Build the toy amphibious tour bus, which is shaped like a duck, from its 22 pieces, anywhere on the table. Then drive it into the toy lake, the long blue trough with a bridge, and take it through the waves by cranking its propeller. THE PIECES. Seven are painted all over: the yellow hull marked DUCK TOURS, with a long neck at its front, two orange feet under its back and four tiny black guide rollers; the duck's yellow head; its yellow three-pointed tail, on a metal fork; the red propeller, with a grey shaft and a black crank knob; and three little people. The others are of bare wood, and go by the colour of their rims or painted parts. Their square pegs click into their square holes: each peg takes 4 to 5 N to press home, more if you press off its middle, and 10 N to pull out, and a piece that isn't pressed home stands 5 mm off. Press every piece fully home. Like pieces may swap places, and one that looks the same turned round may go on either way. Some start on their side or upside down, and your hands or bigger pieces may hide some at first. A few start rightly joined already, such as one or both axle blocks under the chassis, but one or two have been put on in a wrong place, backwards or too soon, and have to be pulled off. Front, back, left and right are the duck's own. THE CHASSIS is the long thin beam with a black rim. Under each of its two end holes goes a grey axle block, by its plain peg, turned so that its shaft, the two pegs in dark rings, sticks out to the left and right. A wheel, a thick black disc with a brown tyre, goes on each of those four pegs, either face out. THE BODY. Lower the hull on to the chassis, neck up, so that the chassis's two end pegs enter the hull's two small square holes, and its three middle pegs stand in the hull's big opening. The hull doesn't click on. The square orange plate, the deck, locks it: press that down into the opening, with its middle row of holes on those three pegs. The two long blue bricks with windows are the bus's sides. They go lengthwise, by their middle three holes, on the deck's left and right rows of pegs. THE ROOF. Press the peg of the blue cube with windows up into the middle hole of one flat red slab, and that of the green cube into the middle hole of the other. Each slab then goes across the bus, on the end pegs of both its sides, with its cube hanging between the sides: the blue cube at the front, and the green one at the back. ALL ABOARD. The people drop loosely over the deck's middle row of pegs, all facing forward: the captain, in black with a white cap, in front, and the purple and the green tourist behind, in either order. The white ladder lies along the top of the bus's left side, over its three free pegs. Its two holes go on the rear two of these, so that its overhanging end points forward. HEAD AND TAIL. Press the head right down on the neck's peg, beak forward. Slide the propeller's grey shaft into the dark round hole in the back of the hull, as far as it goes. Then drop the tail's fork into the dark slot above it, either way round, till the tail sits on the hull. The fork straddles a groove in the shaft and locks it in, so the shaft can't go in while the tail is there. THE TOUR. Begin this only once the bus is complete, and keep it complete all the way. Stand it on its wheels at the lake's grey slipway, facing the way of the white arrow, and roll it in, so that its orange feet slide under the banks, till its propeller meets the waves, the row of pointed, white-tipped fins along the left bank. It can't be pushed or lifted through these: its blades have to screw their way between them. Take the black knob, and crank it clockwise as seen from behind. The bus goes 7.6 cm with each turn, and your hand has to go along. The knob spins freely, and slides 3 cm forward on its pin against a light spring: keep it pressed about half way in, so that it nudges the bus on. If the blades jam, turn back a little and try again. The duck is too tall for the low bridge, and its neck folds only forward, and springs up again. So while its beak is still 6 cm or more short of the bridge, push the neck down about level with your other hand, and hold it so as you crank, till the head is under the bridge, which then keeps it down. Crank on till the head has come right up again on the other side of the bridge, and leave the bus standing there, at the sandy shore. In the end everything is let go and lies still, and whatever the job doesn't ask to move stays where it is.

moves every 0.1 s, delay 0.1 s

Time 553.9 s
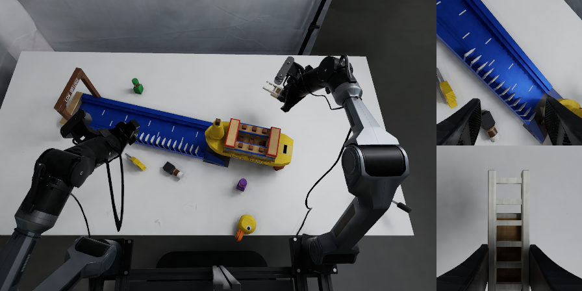C568 R556674369471591531551488585030 L447652322515577562574450544053

R466472463501490500490
R471483462499491500490
R476491463498492500490
R485496474498495500490
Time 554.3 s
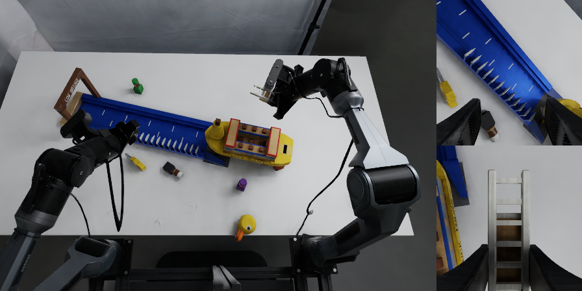C568 R545663357467590529541486590030 L447652322515577562574450544053

R487501473497495500490
R487505468495494500490
R485507461494493499490
R488506471495495499490
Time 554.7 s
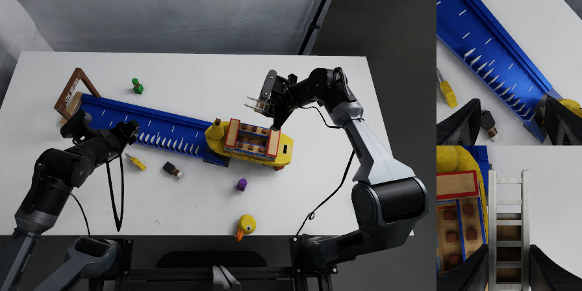C568 R540663347466591524535488593030 L447652322515577562574450544053

R489508470495495499490
R491511468494495499490
R492513466493495499490
R494511472494495499490
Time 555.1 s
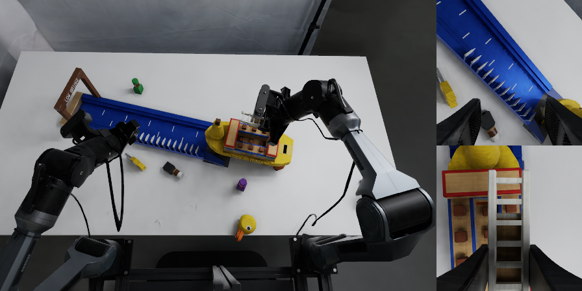C568 R537665337465592517529493596030 L447652322515577562574450544053

R496512478495496499490
R496512482496497499490
R497512485497498499490
R497511488498498500490
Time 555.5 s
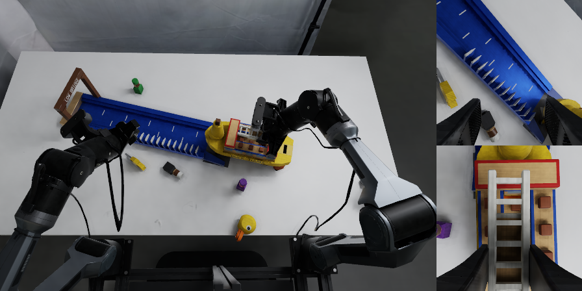C568 R535668329466594510525498597030 L447652322515577562574450544053

R498510491
R498507495499499500490
R498507499
R498508501
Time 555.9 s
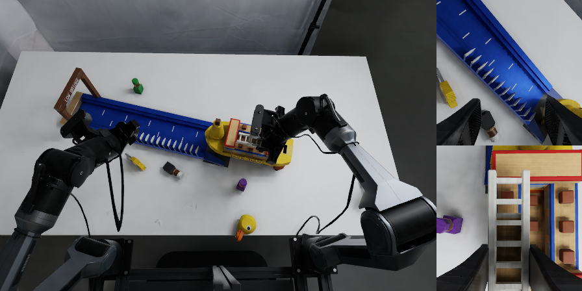C568 R535671325467594507523501597030 L447652322515577562574450544053

R498510501
R498510502
R497508503
R497505503
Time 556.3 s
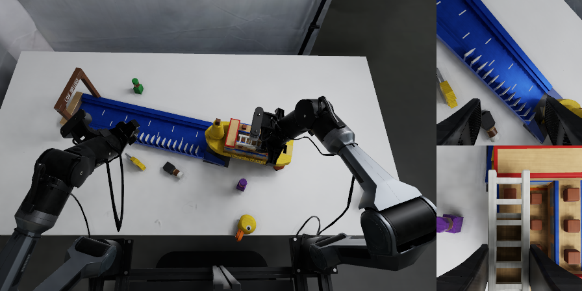C568 R535672325468594507523501597030 L447652322515577562574450544053

R497504503
R498504502
R498504502
R497504503
R497503503
